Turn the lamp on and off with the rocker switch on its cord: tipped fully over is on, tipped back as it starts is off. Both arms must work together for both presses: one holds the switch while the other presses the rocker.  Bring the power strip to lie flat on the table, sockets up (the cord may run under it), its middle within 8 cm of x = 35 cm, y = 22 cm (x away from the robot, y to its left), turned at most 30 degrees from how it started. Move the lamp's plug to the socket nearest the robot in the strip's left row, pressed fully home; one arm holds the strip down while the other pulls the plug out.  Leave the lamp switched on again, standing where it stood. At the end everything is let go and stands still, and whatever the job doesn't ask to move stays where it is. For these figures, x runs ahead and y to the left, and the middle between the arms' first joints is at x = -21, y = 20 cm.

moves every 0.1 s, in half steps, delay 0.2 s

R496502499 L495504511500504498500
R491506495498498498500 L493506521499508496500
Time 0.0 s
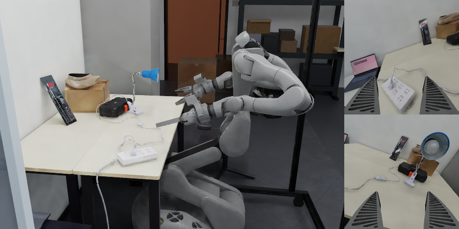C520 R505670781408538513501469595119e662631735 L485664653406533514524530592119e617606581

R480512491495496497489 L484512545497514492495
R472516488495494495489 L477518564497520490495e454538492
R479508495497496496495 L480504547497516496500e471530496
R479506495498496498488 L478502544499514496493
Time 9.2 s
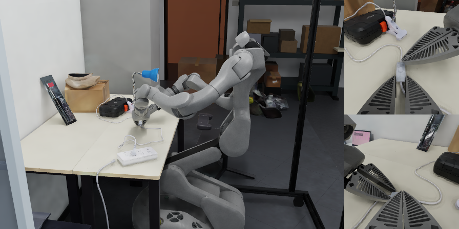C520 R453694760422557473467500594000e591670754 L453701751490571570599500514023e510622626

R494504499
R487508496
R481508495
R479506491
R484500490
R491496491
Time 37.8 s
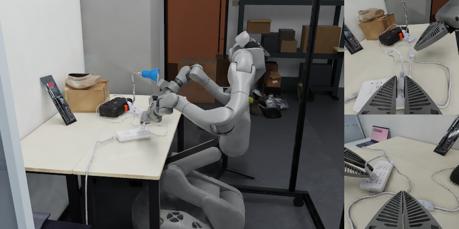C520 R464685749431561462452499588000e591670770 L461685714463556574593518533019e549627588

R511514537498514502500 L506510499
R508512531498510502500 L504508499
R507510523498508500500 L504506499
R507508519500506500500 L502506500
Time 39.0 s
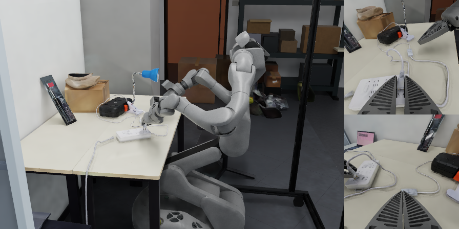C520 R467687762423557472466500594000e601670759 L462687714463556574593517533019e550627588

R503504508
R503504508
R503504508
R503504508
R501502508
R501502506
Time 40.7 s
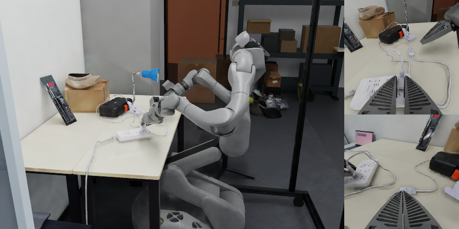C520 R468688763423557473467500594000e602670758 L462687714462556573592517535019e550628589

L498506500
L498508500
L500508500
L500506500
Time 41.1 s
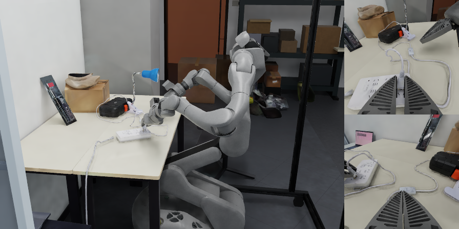C520 R468688763423557473467500594000e602670758 L462689714462556573592517535018e550629589

L500508498
L500506498
L500504498
L500504498
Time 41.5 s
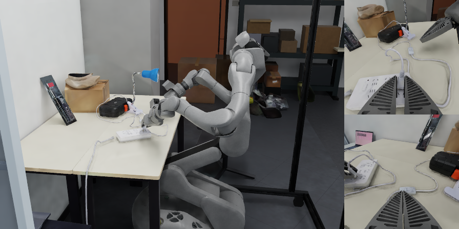C520 R468688763423557473467500594000e602670758 L462689714462556574592517535018e550629589

L500504498
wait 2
L500506498
L500508498
L502512498
L502512498
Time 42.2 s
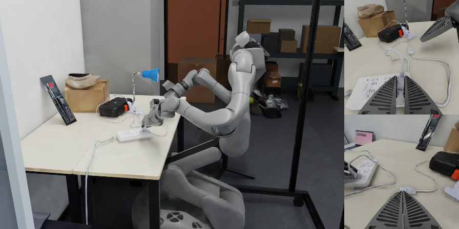C520 R468688763423557473467500594000e602670758 L462690714462556574592517535018e550629589

L502510498
L501514496
L501518496
L503516495
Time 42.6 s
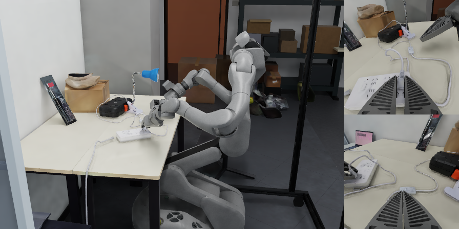C520 R468688763423557473467500594000e602670758 L462691714462555574592518535018e551629589

L503516495
L501514496
L503514495
L503514495
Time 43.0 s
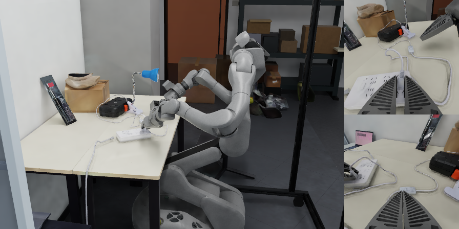C520 R468688763423557473467500594000e602670758 L462692714462555574592518535018e551630589

L503514495
L503514493
L505514493
L505514493
L505514493
L505514493
L505514493
L505514493
L505514493
L503514493
L505514493
L502508498
L498502500
L500502500497500496523
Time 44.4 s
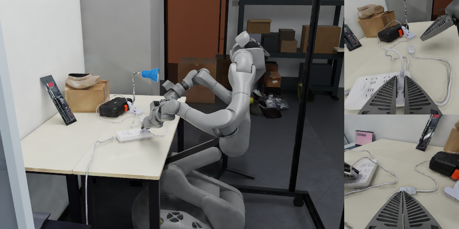C520 R468688763423557473467500594000e602670758 L461692715461555574592518535018e551630589

L502504498498500498523
L502504498500500498520
L504500501500500498505
L504500501
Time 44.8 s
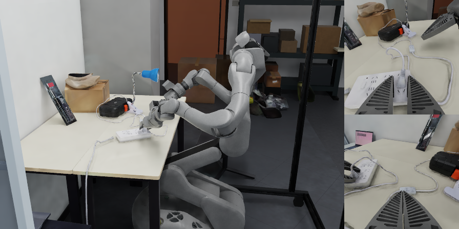C520 R468688763423557473467500594000e602670758 L461693714461556573592518535035e550630590

L506500501
L506500501
L506494499
L508486497
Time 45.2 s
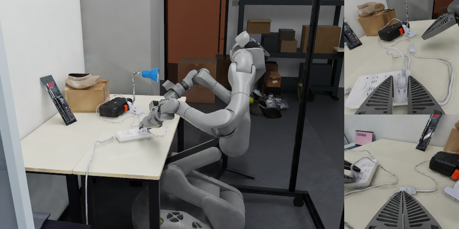C520 R468688763423557473467500594000e602670758 L461692714461556573592517535038e550630589

L509464493
L511444490
L510434499
L509430507500502498500
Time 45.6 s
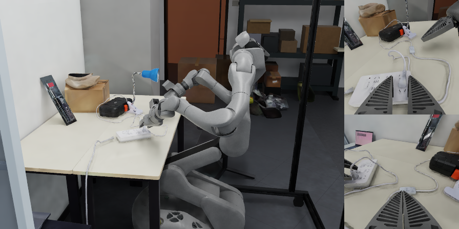C520 R468688763423557473467500594000e602670758 L461690713462557573592517536039e551628588

L503444508
L496450529495502497506
L495452551493502491506
L486444546
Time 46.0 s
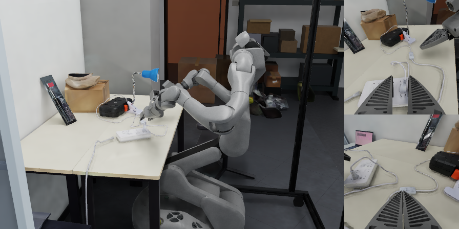C520 R468688763423557473467500594000e602670758 L463679713464559572593514535040e548625588

L481456553497500496508
Re497500490 L489478568494502489507
Re497500490 L481470577494502487500
R500500498 L479476578495500491506
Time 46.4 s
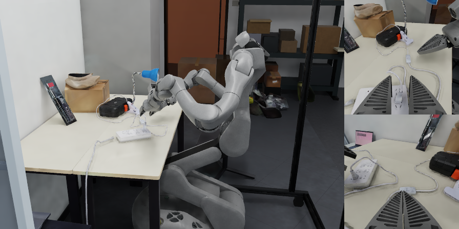C520 R468688764423558473467500594000e602670758 L463675722469565569594509534047e535627597

R501502504 L483490579495500491506e424476575
R501502504 L488498570497502490500e436468562
R503508506 L477508554497500496500
R503510510 L487528552
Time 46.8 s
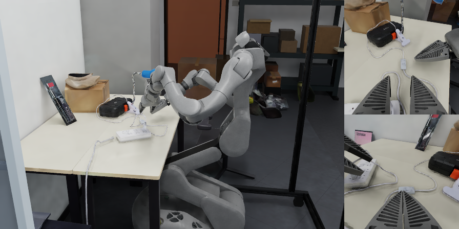C520 R468688764423558474467499595000e602670758 L462676736476571566594502533053e521627611

R505512509 L493536549500500498500
R505510507 L493532537e483486521
R505510505 L492526527e485480508
R503508504 L484514514
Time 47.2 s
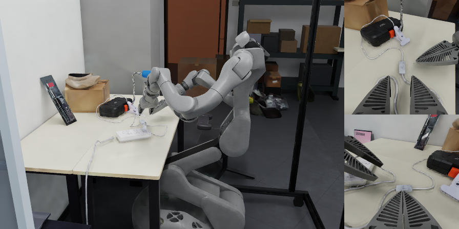C520 R468690767422557474468499595000e603670758 L461684746479573564595499532053e515626620

R503508504 L490510514
R502506502 L494510513
R504504499 L495508511
R504504499 L497508508e492482499
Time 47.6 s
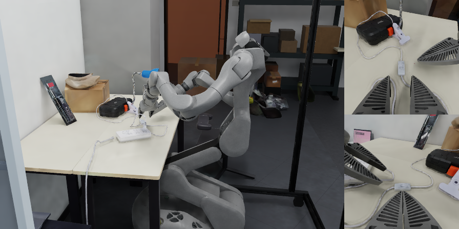C520 R469691769422557474468499595000e603670758 L460689749478573565595499533053e513624621

R502504500 L497506508e490478497
R502504500 L484494504
L489496506
R502502498 L495500507
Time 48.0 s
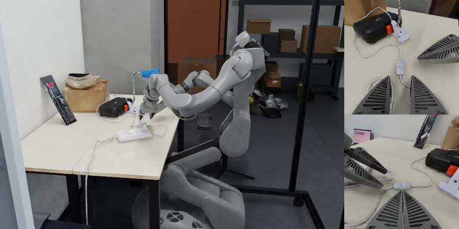C520 R469692769422558474468499595000e603670758 L460692750479573564595499533053e512623622

R502504500 L495500509
R502504500 L497498507
R502502498 L497496505e494488501
L497494505e494488499
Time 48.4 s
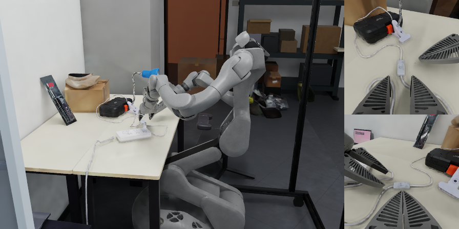C520 R469692770423557474467499595000e603670758 L460693751478573565594499533053e512622622

L490488503
L492490503
L494492503
L496494503
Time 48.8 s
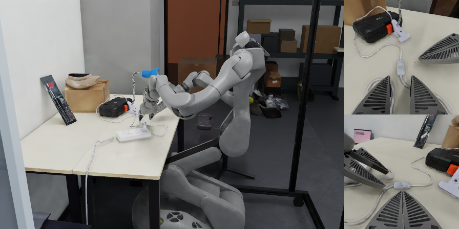C520 R469692769423557473467500594000e603670758 L460693751478573564595499533053e512621622

L498496502
hold
hold
hold
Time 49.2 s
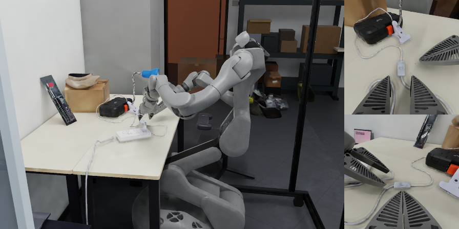C520 R469692769423557473467500594000e603670757 L459692751478573565595500533053e511621622

hold
R492500497 L499506504
R483502492 L497512510
R468504486 L495522519498498500496
R455506484 L491530525
R451506483 L492532527500496500495
R449506483 L493530525
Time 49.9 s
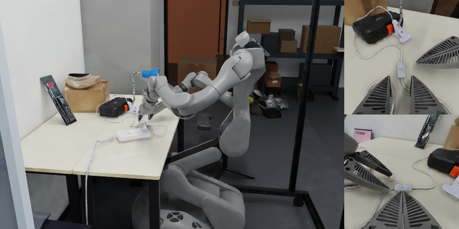C520 R466693767423558473467500594000e601670757 L458694753478573565594499533052e511622624

R458510488 L498526516
R465512493 L499520510
R475510495 L501512506
R483506496 L503508504
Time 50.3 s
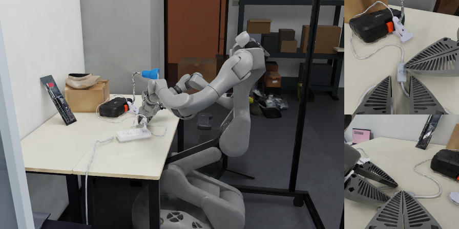C520 R457695764423558473467500594000e594670755 L456700758476573564594499535048e510624629

R490502497 L504506501500500500468
R494500499 L504506499500500500468
R496498501 L502504500500500500486e498492498
L502502498498500500493e496492499
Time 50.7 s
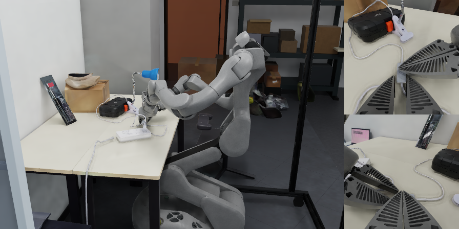C520 R455697763423558473467500594000e592670755 L456701758476573564594499535030e510625630

L501502496498500500493
L502502498500500500493
R498508500
R500518500
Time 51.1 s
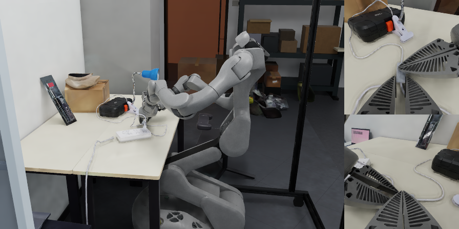C520 R454697763423558473467500594000e592670754 L457701758476573564593500535023e510624630

R504524499
R506526501
R507522503e506498487
R509520505e503498490
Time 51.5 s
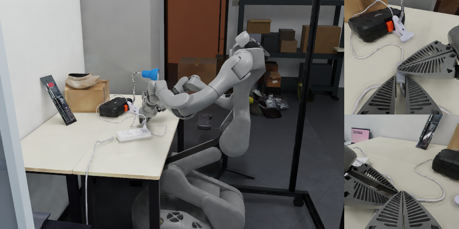C520 R454698763422557473467499594000e593670753 L456701758476573564593500536023e510624629

R507506503
R505492503
R518476510
R524464515
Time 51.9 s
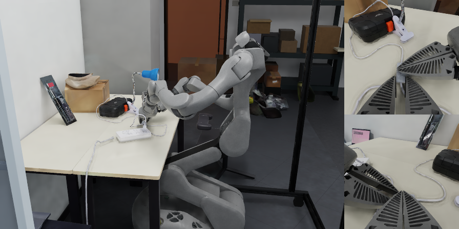C520 R454698762422557473467499594000e593670753 L456701758476573564593500536023e510624629

R527466516
R521482517
R518488514
R518488514
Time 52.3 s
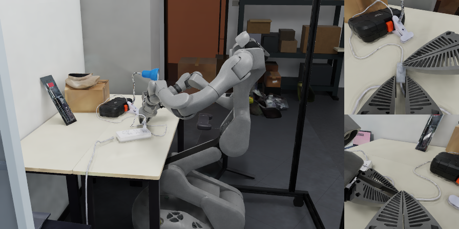C520 R457692764422557473467500594000e593670755 L456701758476573564593500536023e510624629

R518490514
R516494512
R514496510
R514496510
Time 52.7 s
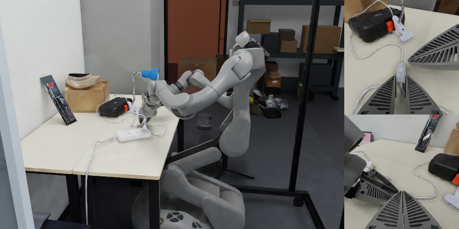C520 R460689765422557473467500594000e594670757 L456701758476573564593500536023e510624629

R514496510
R512496510
R512496510
R509498509
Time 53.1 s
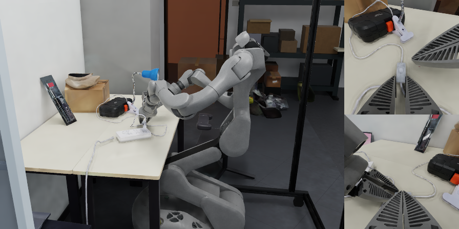C520 R462688766422557473467500594000e595670758 L456701758476573564593500536023e510624629

R507500507
R505502507
R505504505
R505504505
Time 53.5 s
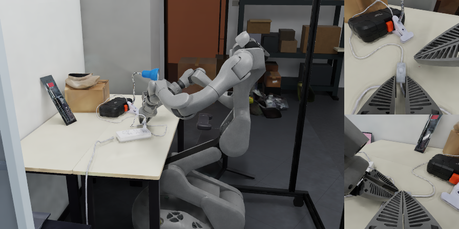C520 R462687766423557473467500594000e595671759 L456701758476573564593500536023e510624629

R505502505
R503502506
hold
hold
hold
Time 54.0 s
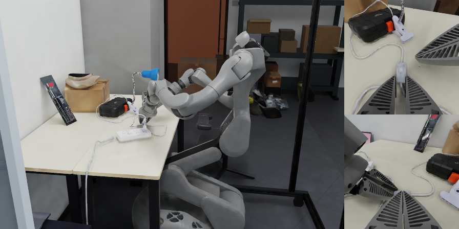C520 R463687767423557473467500594000e595671759 L456701758476573564593500536023e510624629

hold
L502502500500500500530
L502502500500500500530
L498498500500500500520
hold
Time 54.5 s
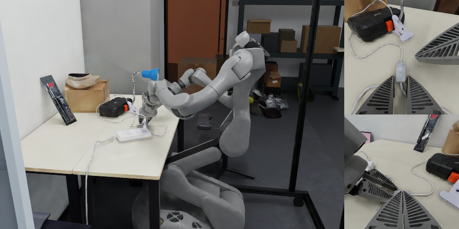C520 R463687767423557473467500594000e595671759 L457701758476573564594500535032e510624629

hold
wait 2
R510498503500502500514 L501476494
R521498505500502500512 L504456487
R528498510500500500536 L504440483
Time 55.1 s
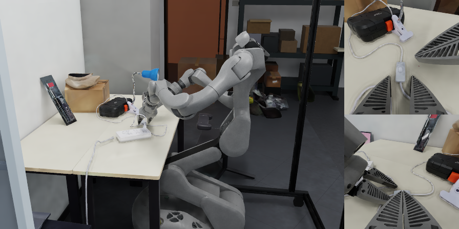C520 R463687767423557473467500594000e595671759 L457702758476573564594500535051e510624629

R530500510500500500527 L503440481
R525498505500500500515 L502448484
R520498501 L502458486
R516498500e520498513 L503466490e492470487
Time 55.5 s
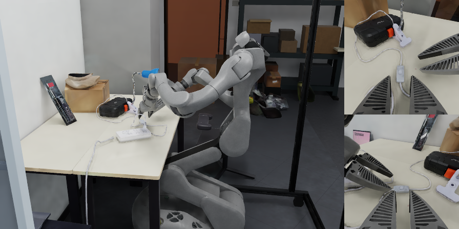C520 R468687770423558474468499595035e600670759 L458690755477573564594499535051e510621626

R514498498498498500514e518498516 L501472492e490466487
R511500505500500500514 L491472493
R508500503500500500509 L493476495
R506496499 L499482496
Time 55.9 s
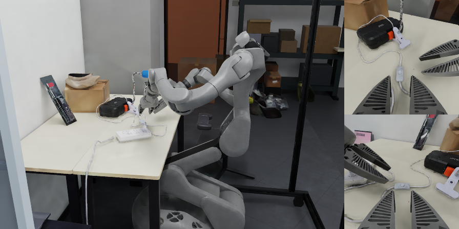C520 R471687770423558474468500595045e603670761 L459684753477573564594499535051e509616624

R506496497 L499486496
R506496497 L499488496e493472493
R504496497 L499488496e493466491
R504496497 L487478496
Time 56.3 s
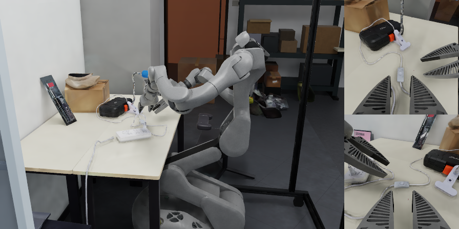C520 R473688771423558474468500595049e605670761 L460682753477573564594499535051e508614623

R504494497e510498511 L492484499
R501494496e508500511 L498492500
L500496500
hold
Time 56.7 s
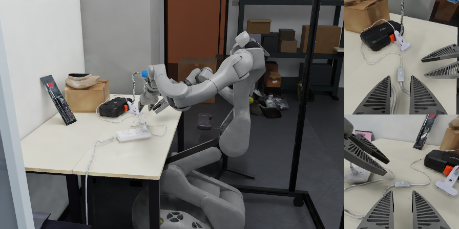C520 R473687771423558473467500595049e606670762 L459680752476573564594499535051e508611622

hold
hold
hold
hold
hold
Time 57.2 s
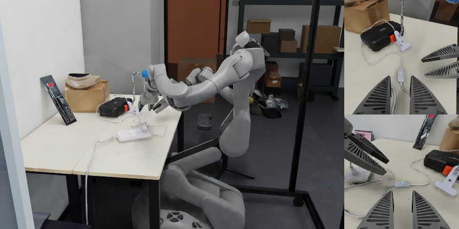C520 R474687771423558474468500595049e606670762 L459679752476573564594500535051e508610621

hold
hold
hold
hold
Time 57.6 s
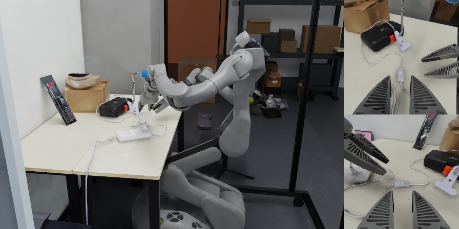C520 R474687771423558474468500595049e606670762 L459679752476573564594500535051e508610621

hold
hold
hold
hold
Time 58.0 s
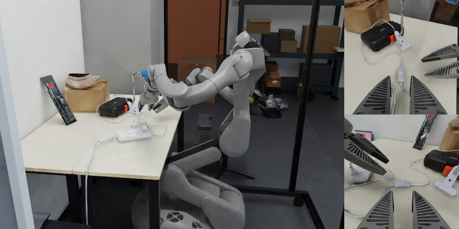C520 R474687771423558474468500595049e606670762 L459679752476573564594500535051e508610621

hold
hold
hold
hold
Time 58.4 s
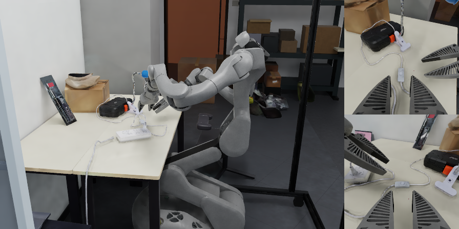C520 R474687771423558474468500595049e606670762 L459679752476573564594500535051e508610621

done
